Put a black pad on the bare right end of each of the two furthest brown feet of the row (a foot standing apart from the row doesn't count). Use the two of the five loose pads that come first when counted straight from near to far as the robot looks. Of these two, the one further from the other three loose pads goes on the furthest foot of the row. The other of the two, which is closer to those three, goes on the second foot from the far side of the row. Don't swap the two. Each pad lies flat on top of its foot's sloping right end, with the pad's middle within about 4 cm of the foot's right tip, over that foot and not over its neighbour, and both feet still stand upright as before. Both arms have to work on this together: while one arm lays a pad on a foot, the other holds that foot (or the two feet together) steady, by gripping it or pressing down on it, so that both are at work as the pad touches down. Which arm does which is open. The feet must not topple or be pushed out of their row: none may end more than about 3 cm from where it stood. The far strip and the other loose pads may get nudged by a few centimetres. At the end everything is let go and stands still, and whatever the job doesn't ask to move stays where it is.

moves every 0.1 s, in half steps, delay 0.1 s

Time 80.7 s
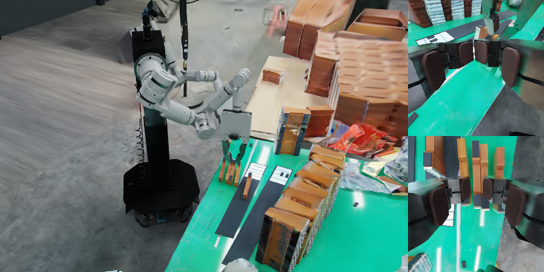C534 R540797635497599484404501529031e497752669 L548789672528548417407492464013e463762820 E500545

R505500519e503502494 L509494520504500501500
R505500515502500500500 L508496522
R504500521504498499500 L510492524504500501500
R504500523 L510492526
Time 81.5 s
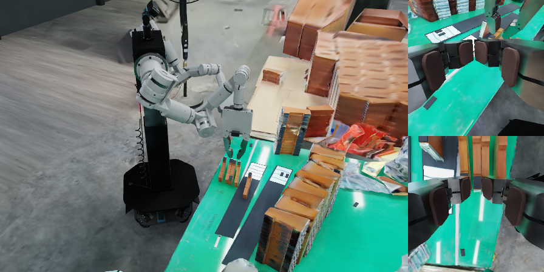C534 R542797644498599489404501527031e497750672 L551786682527554420407492464012e468758825 E500545

R505500519502500500500 L509494520504500501500
R506502521504500501500e502498498 L508496524e517486517
R506502521e502500500 L510492524504500501500
R506500521502498498500 L510494526
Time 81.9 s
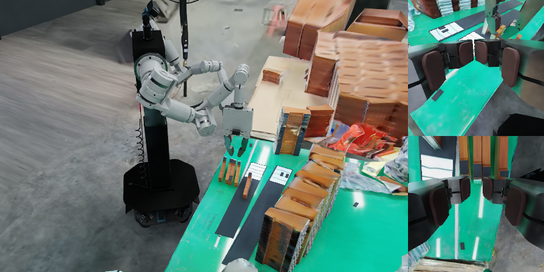C534 R544797649498600492404500527031e497749674 L553786688526556422407492463012e471756828 E500545

R508500524 L510492526504500501500
R506502523504500501500 L510492526
R506502523 L510490526504500501500
R508502524504498501500 L509494528
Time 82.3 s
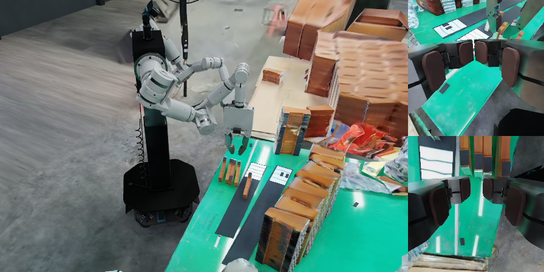C534 R545797654498600494404500526031e496748675 L555784693526559423407492463012e474753831 E500545

R507500519 L511492520504500501500
R507502519 L508494522
R508504524502500498500 L510492524504500501500
R508502524 L509494528
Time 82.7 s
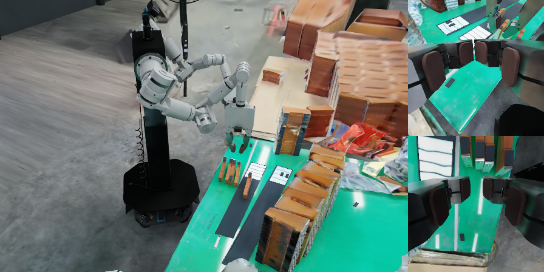C534 R547798658499600495403500525031e496747677 L556783698525561425407492463012e476750833 E500545

R508502524 L510492526504500501500
R508504524502500500500 L510494526
R508504524 L510492524504500501500
R510502524502498500500 L510492526e515478519
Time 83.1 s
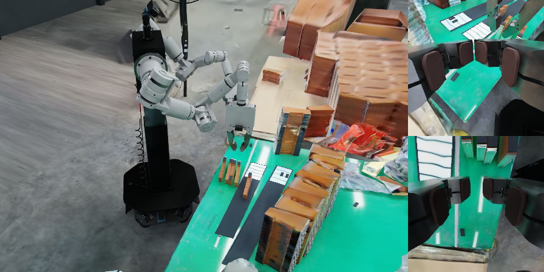C534 R549798663499600497403500525031e495746679 L558782704524563427408492463012e478748836 E500545

R509502520 L508492522504500501500e513482519
R509504520502500498500 L510496524
R510504524 L510494524504500501500
R510504524e502498500 L508494526
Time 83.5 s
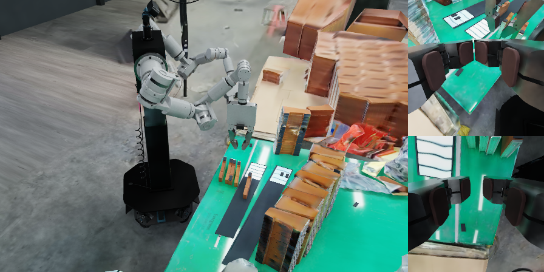C534 R551799668500600498403500525031e495745681 L560780709524566428408492462012e481744839 E500545

R510506524e504498499 L510492524504500501500
R510506522502498500500 L510492526
R510504522 L510492526504500501500
R510504524 L510494526506500501500
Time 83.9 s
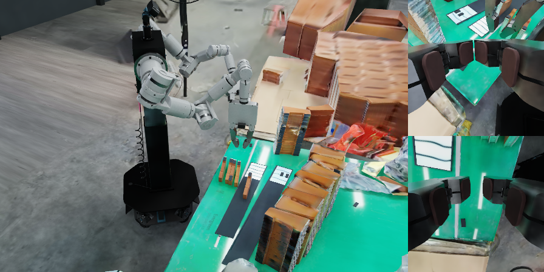C534 R553800673500600499403500524031e495744682 L561779714523568430408493462012e483741841 E500545

R509504520 L509492520
R511506520 L508494522502500500500
R512506522 L508494524504500501500
R512506524 L510494522e511478516
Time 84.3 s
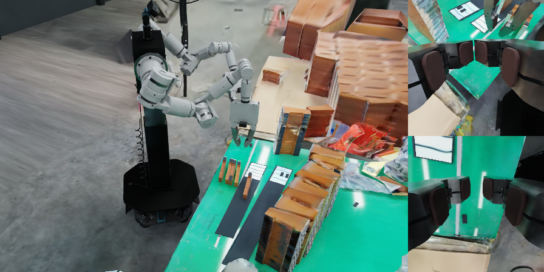C534 R556801677500600499403500524031e495743683 L563778719522570432408493462012e484738843 E500545

R512506524 L508492522504500501500
R512506524 L510494526
R512506524 L508492522504500501500
R512508524 L508496522
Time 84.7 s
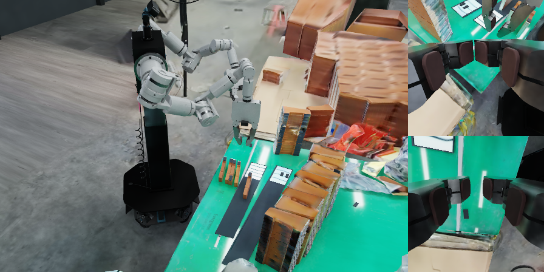C534 R559802682500600499403500524031e495741685 L564777724522572434408493462012e486735846 E500545

R511506520 L507494517
R511506518 L504496513502500500500
R512506522 L505496509
R512506524 L505498509
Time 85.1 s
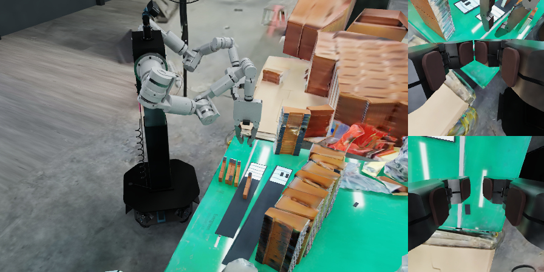C534 R561804687500600499403500524031e496739686 L566777728522573436408493462012e487733847 E500545

R512506524 L503498509502500500500
R512506522 L504498511e507486505
R512506522 L505496509
R514508525 L504498511502500500500
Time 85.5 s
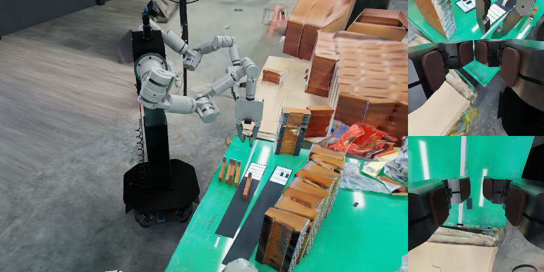C534 R564805692500600499403500524031e496737687 L566776730521574436408493461012e488731848 E500545

R511506520 L503498509
R509506518 L502498502
R512508522
R512510524
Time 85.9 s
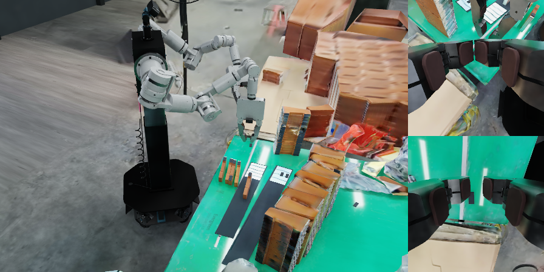C534 R567806696500600499403500524031e497735688 L567776731521575437408493461012e488730849 E500545

R512512522
R510510522
R510508522
R511508520
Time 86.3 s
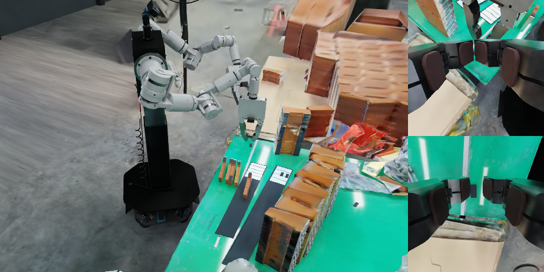C534 R570809701500600499403500524032e498733689 L567776731521575437408493461012e488730849 E500545

R506506511
R505510509
R506514509
R505514509
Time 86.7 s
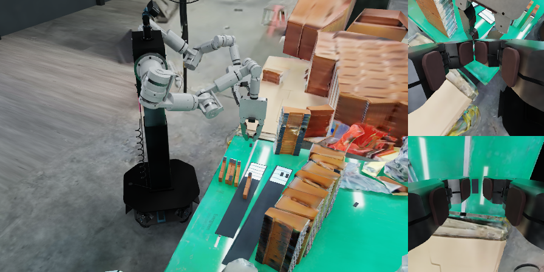C534 R571811704500600499403500524032e499732689 L567776731521575437408493461012e488730849 E500545

R505512509
R505512507
R503510507
R503508507
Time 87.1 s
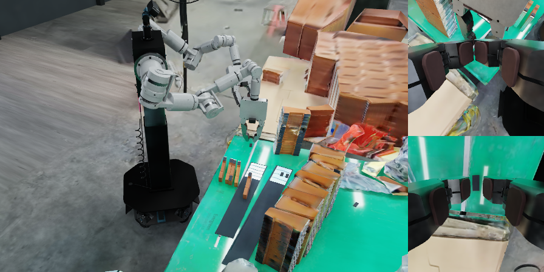C534 R572813706500600499403500524032e499731689 L567776731521575437408493461012e488730849 E500545

R503508507
R503508505
R501506504
R501506504
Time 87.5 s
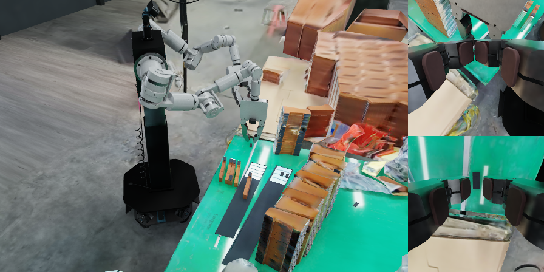C534 R573815707500600499403500524032e499731689 L567776731521575437408493461012e488730849 E500545

R502506502
R502506502
R502506502
R500506502
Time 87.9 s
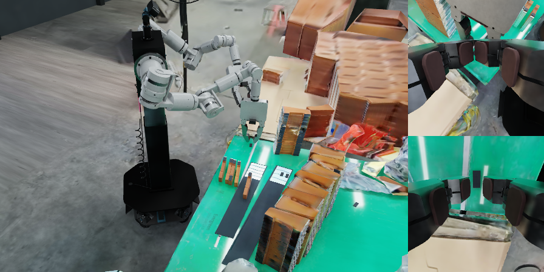C534 R573816708500600499403500524032e499731689 L567776731521575437408493461012e488730849 E500545

R500506502
R502504502
R502504502
R502504502
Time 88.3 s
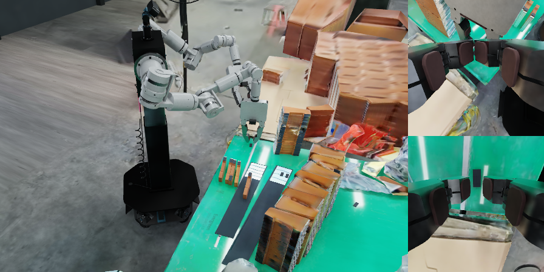C534 R573817709500600500403500524032e499731689 L567776731521575437408493461012e488730849 E500545

R502506500
R500506500
R500504502
R502504502
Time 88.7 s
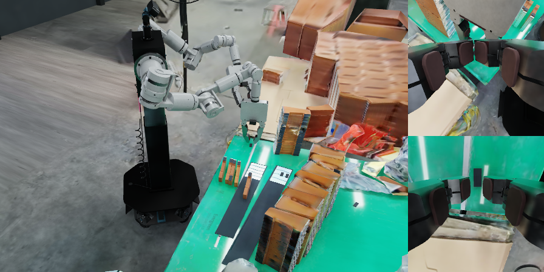C534 R574817709500600500403500524032e499731689 L567776731521575437408493461012e488730849 E500545

R502504502
hold
hold
hold
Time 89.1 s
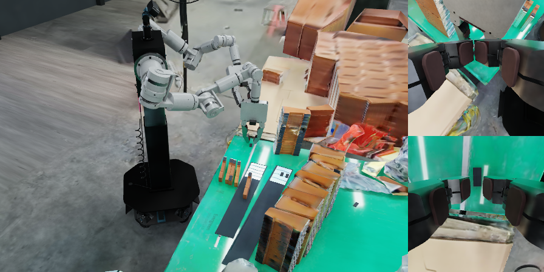C534 R574818709500600500403500524032e499731689 L567776731521575437408493461012e488730849 E500545

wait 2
R498506500502500500495
R498508500502500500495
R498508498
R500506498e495496507
R500506500500500500495e495496507
